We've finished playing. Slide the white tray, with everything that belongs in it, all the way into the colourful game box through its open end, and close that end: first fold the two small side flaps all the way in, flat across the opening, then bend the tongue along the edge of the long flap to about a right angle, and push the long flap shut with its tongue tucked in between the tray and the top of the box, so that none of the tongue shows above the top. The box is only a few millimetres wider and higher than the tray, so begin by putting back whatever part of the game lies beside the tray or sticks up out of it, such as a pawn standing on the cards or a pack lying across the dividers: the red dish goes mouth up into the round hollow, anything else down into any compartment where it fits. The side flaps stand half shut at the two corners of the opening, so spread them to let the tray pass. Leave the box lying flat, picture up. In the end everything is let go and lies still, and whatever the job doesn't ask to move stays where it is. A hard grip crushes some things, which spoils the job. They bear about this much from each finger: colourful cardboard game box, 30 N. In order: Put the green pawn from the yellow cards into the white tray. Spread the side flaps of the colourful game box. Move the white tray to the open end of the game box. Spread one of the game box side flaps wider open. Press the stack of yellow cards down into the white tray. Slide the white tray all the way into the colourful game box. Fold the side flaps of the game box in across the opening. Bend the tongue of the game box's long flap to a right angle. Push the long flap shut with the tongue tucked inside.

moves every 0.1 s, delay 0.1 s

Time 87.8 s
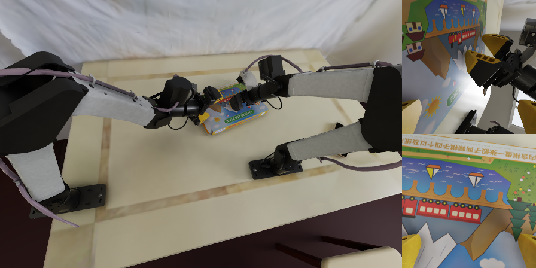C564 R554633359471585545583498556094 L523621337583540539536408517093

R500513487495498498500 L498495500498499504500
R500513487495498498500 L499487500499499503500
R500513487495498498500 L493482498498499506500
R500513487495498498500 L486477495497500510500
R500513487495498498500 L482478494497500512500
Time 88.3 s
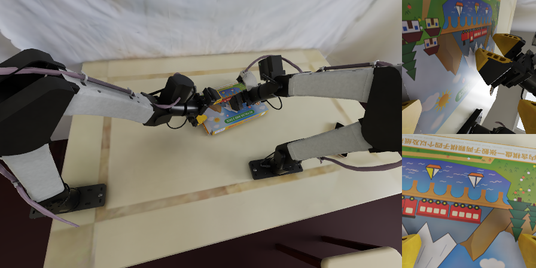C564 R554633359471585545583498556094 L520623335578551536545414525093

R500513487495498498500 L483476497500500512500
R500513487495498498500 L483481500501500512500
R500513487495498498500 L482488501501500513500
R500513487495498498500 L485496502500501513500
R500513487495498498500 L487501504500501514500
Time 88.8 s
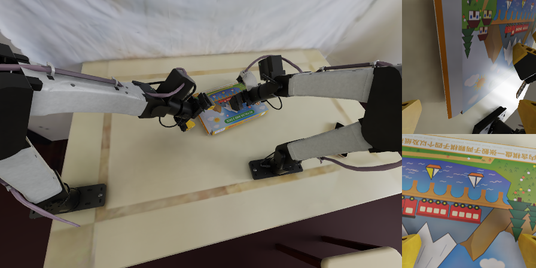C564 R554633359471585545583498556094 L510627329562573526565432535093

R501513487495498498500 L492506506500501514500
R500513487495498498500 L494514508499501514500
R500513487495498498500 L495518507499501512500
R501513487495498498500 L502515508501501507500
R500513487495498498500 L509508510503501503500
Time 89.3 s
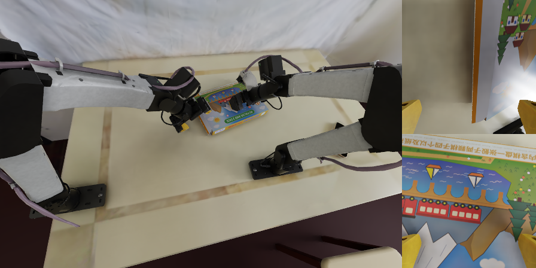C564 R554633359471585545583498556094 L507632328548585521576447539093

R500513487495498498500 L512504511503501502500
R500513487495498498500 L509502509503501501500
R500513487495498498500 L508501508
R501513487495498498500 L507501508
R500513487495498498500 L509502508
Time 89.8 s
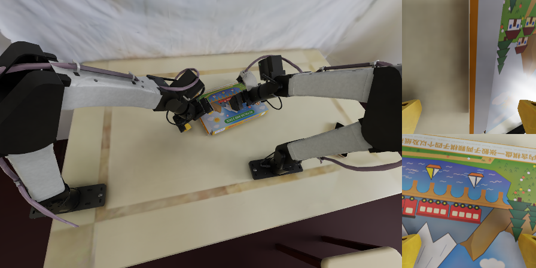C564 R554633359471585545583498556094 L509634330547585521576448538093

R500513487495498498500 L509503508
R500513487495498498500 L509503508
R500513487495498498500 L507502507
R500513487495498498500 L505500506
R500513487495498498500 L503499505
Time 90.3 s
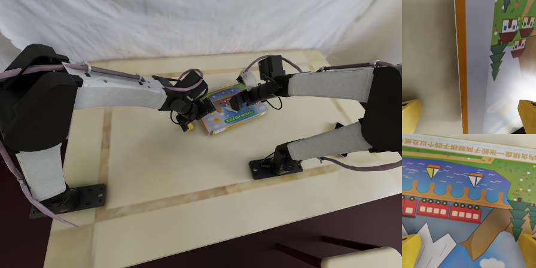C564 R554633359471585545583498556094 L512636331548585521577448538093

R500513487495498498500 L503499505
R500513487495498498500 L502499505
R500513487495498498500 L502499505
R500513487495498498500 L501500503
R500513487495498498500
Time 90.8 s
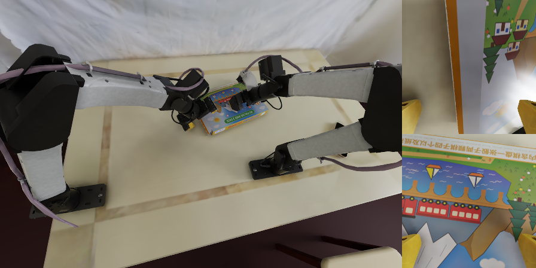C564 R554633359471585545583498556094 L513635332548585522576447537093

R500513487495498498500
R500513487495498498500
R500513487495498498500
R501513487495498498500
R501513487495498498500
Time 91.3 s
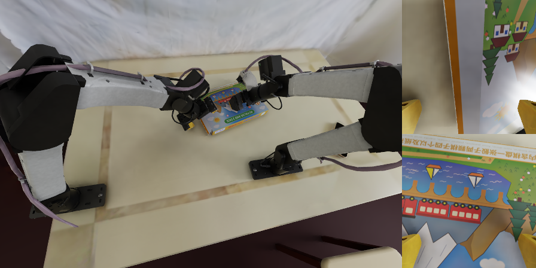C564 R554633359471585545583498556094 L513636333547585523577448537093

R500513487495498498500
R500513487495498498500 L497490499498500503460
R500513487495498498500 L495481497497500506460
R500513487495498498500 L499476501497500508460
R500512487495498498500 L503475504498500508460
R500512487495498498500 L510486508497500510473
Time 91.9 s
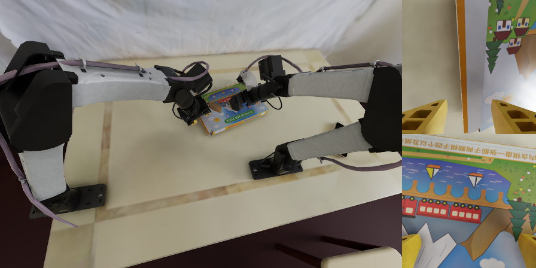C564 R554633359471585545583498556094 L511631331538591517582458540032

R500513487495498498500 L511498508496499512492
R500513487495498498500 L512506508496499511500
R500512487495498498500 L509506506497499508500
R501513487495498498500 L506504506500499504500
R500513487495498498500 L504505505
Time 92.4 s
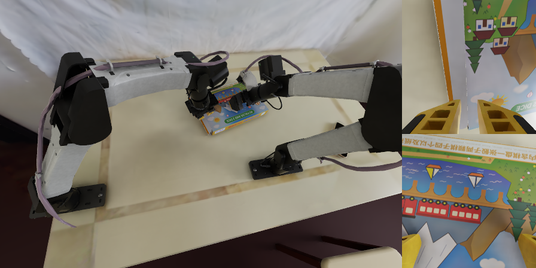C564 R554633359471585545583498556094 L515630333524597510587474541014

R500513487495498498500 L502507503
R500513487495498498500 L501510502
R500513487495498498500 L501509502
R500513487495498498500 L500506501
R500513487495498498500 L499505500
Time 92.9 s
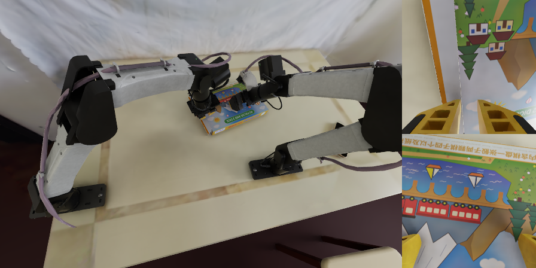C564 R554633359471585545583498556094 L516631334523597511588474541014

R500513487495498498500 L499505500
R501513487495498498500 L499505500
R500513487495498498500 L499505500
R500513487495498498500 L499505500
R500513487495498498500 L498505499
R500513487495498498500 L498504499
R500513487495498498500 L498503499
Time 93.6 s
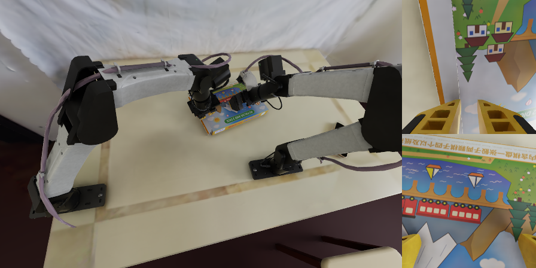C564 R554633359471585545583498556094 L516632334523597512587474541014

R500513487495498498500 L498503499
R500513487495498498500 L498503499
R501513487495498498500 L498503499
R501513487495498498500 L498502499
R500513487495498498500
R500513487495498498500
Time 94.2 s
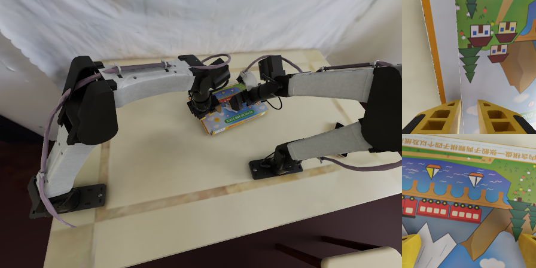C564 R554633359471585545583498556094 L516632334523597511587475541014

R500512487495498498500
R500513487495498498500 L499503500
R500513487495498498500 L499505500
R501513487495498498500 L499506500
R501513487495498498500 L500506500
R500513487495498498500 L499507500
R500513487495498498500 L498510498
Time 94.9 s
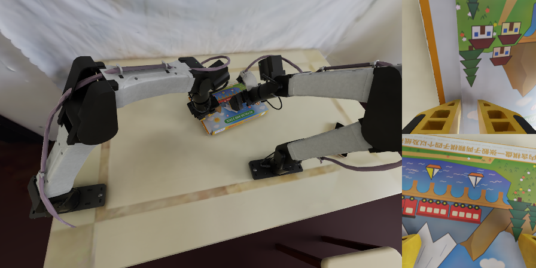C564 R554633359471585545583498556094 L516634334523597512587474541014

R500513487495498498500 L496510498
R501513487495498498500 L496509498
R500513487495498498500 L500498500500500499500
R500513487495498498500 L503487503502500497500
R500513487495498498500 L503481503502500497500
R501513487495498498500 L503476503502500497500
R500513487495498498500 L502479502501500498500
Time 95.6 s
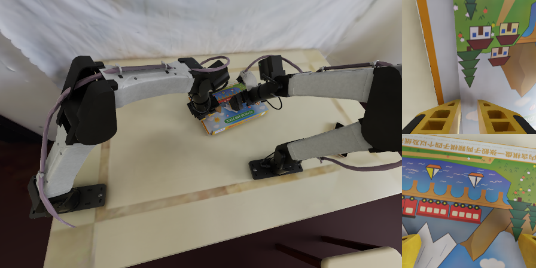C564 R554633359471585545583498556094 L516634334524596512587473541014

R500513487495498498500 L502481501501500498500
R500513487495498498500 L503484502501500498500
R500513487495498498500 L502486502500500499500
R500513487495498498500 L503487502
R501513487495498498500 L505488504501500497500
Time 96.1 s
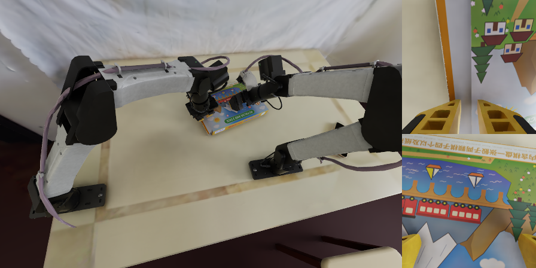C564 R554633359471585545583498556094 L514634333521597510588477542014

R501513487495498498500 L506489505502500497500
R500513487495498498500 L506489505502500497500
R500513487495498498500 L506489505502500497500
R500513487495498498500 L506489505502500497500
R501513487495498498500 L506489505502500497500
R500513487495498498500 L505490504501500497500
R500513487495498498500 L503492503
R500513487495498498500 L502495501
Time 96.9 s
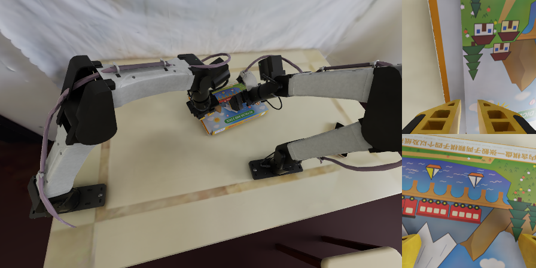C564 R554633359471585545583498556094 L515631334522597511587475542014

R501513487495498498500 L501498500
R500513487495498498500
R500513487495498498500
R500513487495498498500
R500513487495498498500 L499499499502500496540
R501513487495498498500 L498499499504500493540
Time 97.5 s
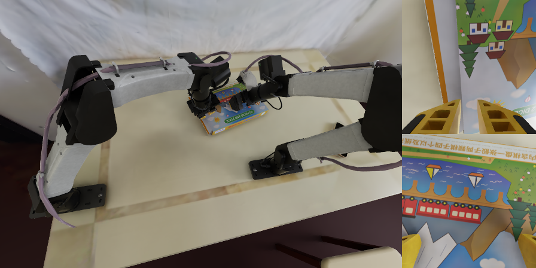C564 R554633359471585545583498556094 L516631334524596512587473541025

R501512487495498498500 L493498495504500491540
R500513487495498498500 L491488494504500489540
R500512487495498498500 L492483495505500488528
R500513487495498498500 L491482496505499488508
R501513487495498498500 L490484496505499488500
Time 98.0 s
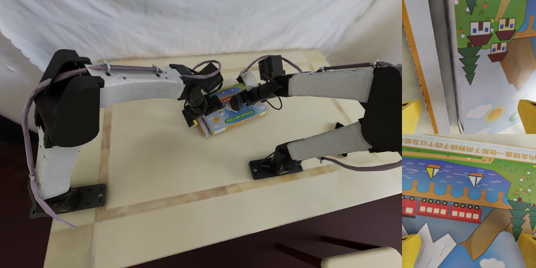C564 R554633359471585545583498556094 L516634334536592518583460539093

R500513487495498498500 L489487495505499489500
R500513487495498498500 L487494494503499493500
R501513487495498498500 L486499493501499496500
R500513487495498498500 L486502494
R500513487495498498500 L488498496
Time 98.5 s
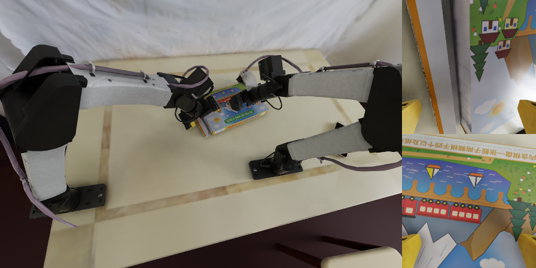C564 R554633359471585545583498556094 L514635332545587522578450537093

R500513487495498498500 L494493499
R501512487495498498500 L500489502502500497500
R500513487495498498500 L503489503502500497500
R500513487495498498500 L506490504
R501513487495498498500 L508490506
R501512487495498498500 L509491506
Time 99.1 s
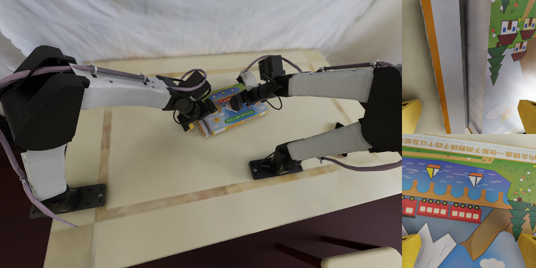C564 R554633359471585545583498556094 L513636332545587522578450537093

R500513487495498498500 L505495503
R500512487495498498500
R500513487495498498500 L500502500
R500513487495498498500 L500502500
R501513487495498498500 L500502500
R501513487495498498500
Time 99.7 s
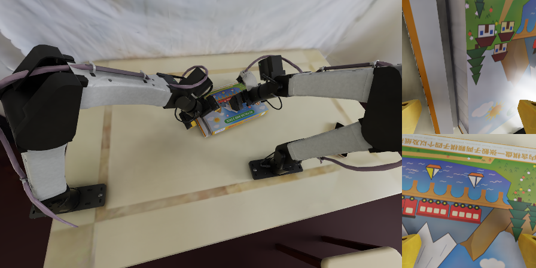C564 R554633359471585545583498556094 L515634334547585523577448537093

R500513487495498498500
R500513487495498498500
R500513487495498498500
R500513487495498498500
R501513487495498498500
R501513487495498498500
R500513487495498498500
R500513487495498498500 L489488499500499500460
R500512487495498498500 L478475498500498500460
R501513487495498498500 L477476496500498500460
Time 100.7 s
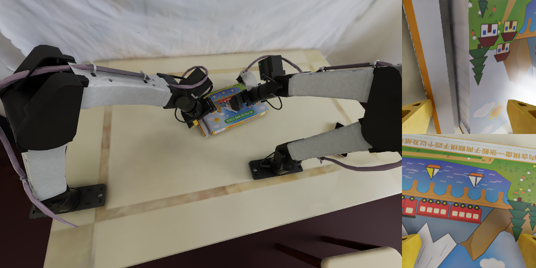C564 R554633359471585545583498556094 L514635333546586522577449538063

R501512487495498498500 L480475497502499498468
R500513487495498498500 L485482495502500498481
R500512487495498498500 L486490493501501499495
R501513487495498498500 L489500495500501500500
R500513487495498498500 L492504497
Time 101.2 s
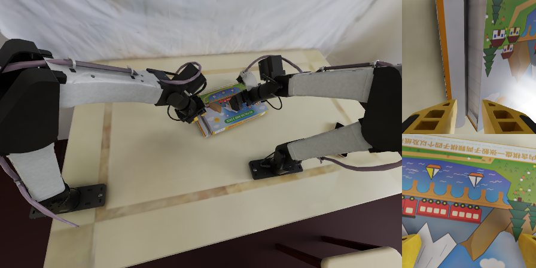C564 R554633359471585545583498556094 L509631332545586522577450540022

R500513487495498498500 L493506498501501501500
R501512487495498498500 L492510497
R500512487495498498500 L492511496
R500513487495498498500 L494512496
R501513487495498498500 L496512495
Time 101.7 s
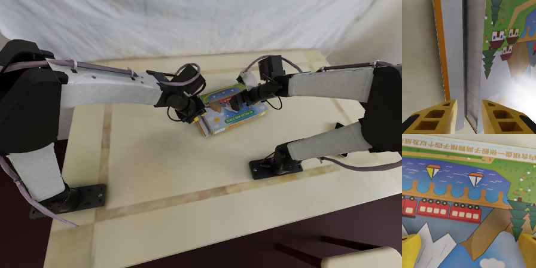C564 R554633359471585545583498556094 L509632333547585523576448539022

R500512487495498498500 L500512495500502502500
R500513487495498498500 L502511496
R501513487495498498500 L503508496501502500500
R500512487495498498500 L502506496
R500513487495498498500 L500504495
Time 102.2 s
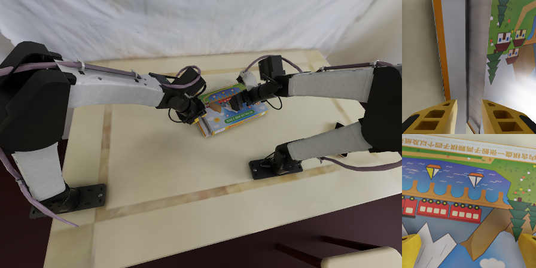C564 R554633359471585545583498556094 L510634333547585523576447539022

R500512487495498498500 L498506494
R501513487495498498500 L498506494
R501513487495498498500 L498506494
R500513487495498498500 L497506495
R500513487495498498500 L496506496
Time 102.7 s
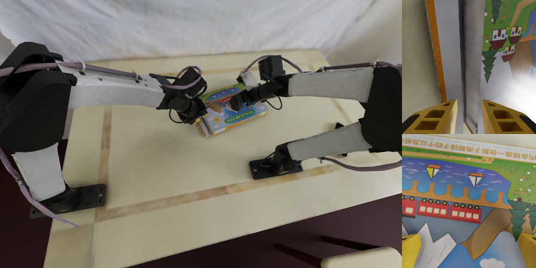C564 R554633359471585545583498556094 L511634333548585523576447538022

R501513487495498498500 L497504497
R500513487495498498500 L498502498
R500513487495498498500
R500512487495498498500
R500512487495498498500
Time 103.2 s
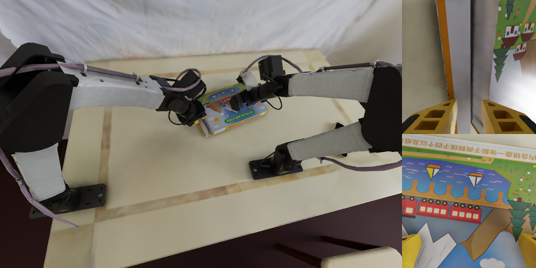C564 R554633359471585545583498556094 L510636332547585523577448538022

R501513487495498498500
R500512487495498498500
R500512487495498498500
R500512487495498498500 L500498501
R500513487495498498500
R500512487495498498500 L500498501
R501512487495498498500 L500503501
R500513487495498498500 L501507501
R500512487495498498500 L500512500
R500513487495498498500 L499516499
R501513487495498498500 L498520498
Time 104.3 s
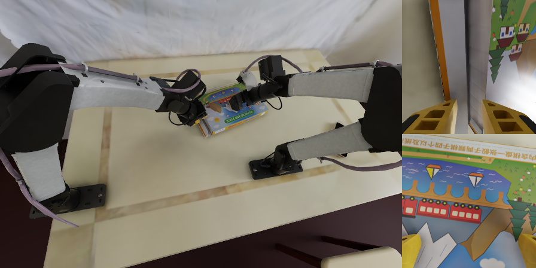C564 R554633359471585545583498556094 L511636332548584524576446536022

R500513487495498498500 L498523497498500503500
R500513487495498498500 L497513497499500501500
R501513487495498498500 L497503498501500499500
R501513487495498498500 L495502498
R500513487495498498500 L493504497
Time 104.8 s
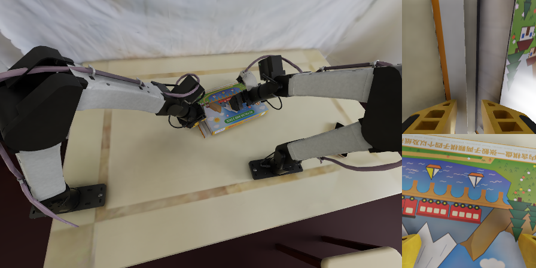C564 R554633359471585545583498556094 L511639332549584524576445536022

R500513487495498498500 L489504495
R501513487495498498500 L487500494
R501512487495498498500 L487493496
R500512487495498498500 L484493495
R501512487495498498500 L484494494
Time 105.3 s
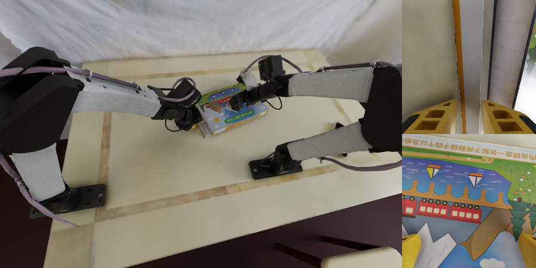C564 R554633359471585545583499556094 L508641329549584524576445536022

R500512487495498498500 L484494495
R501512488495499498500 L492479502
R501512488495499498500 L499468507502499497500
R501512488495499498500 L503461510503499496500
R501512488495499498500 L506454513505499494500
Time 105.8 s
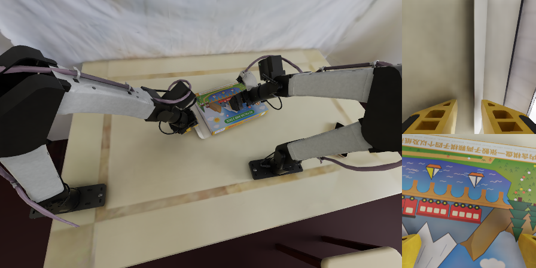C564 R554633359471585545583499556094 L502641325545586521578450537022

R501512488495499498500 L509461514504499495500
R501512488495499498500 L510472514503499496500
R501512488495499498500 L510482513502499497500
R501512488495499498500 L509489511
R501512488495499498500 L508494509500499499500
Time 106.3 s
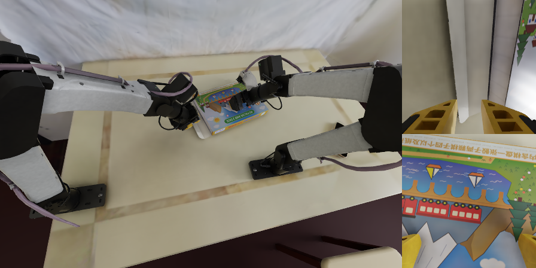C564 R554633359471585545583499556094 L504635327547586522578448536022

R501512488495498498500 L507497508
R501512488495499498500 L507497508
R501512488495499498500 L505496508
R501512488495498498500 L505495508
R501512488495499498500 L505494508
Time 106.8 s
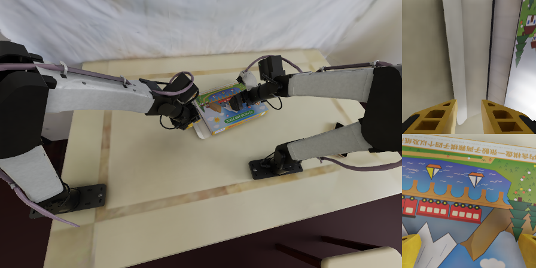C564 R554633359471585545583499556094 L504635327546586522578449536022

R501512488495499498500 L505494508
R501512488495499498500 L504496506
R501512488495499498500 L502498504
R501512488495499498500 L500500502
R501512488495498498500
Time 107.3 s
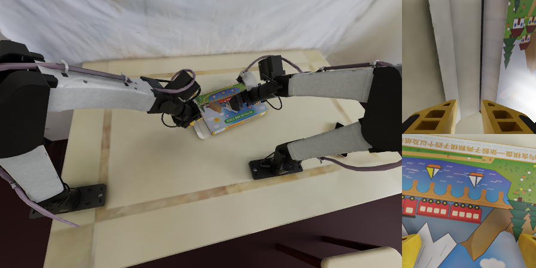C564 R554633359471585545583499556094 L506634328547585523577448536022

R501512488495499498500
R501512488495499498500
R501512488495499498500
R501512488495499498500
R501512488495498498500
R501512488495499498500 L500500500500500500540
R501512488495499498500 L500500500500500500540
